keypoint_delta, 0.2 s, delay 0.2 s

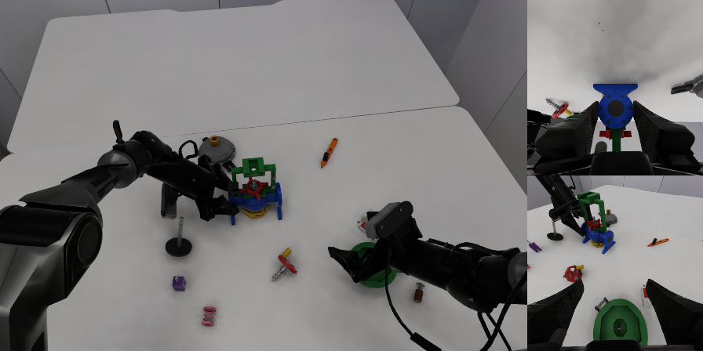R 165 599 318, -55 57 61, 75 1 66, 98. L -69 643 425, 64 77 8, -13 0 99, 52. Camera 688, 0 80 60, 100 0 0

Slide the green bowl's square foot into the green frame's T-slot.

R525509480510523485517521490 L500500500506500459494500541
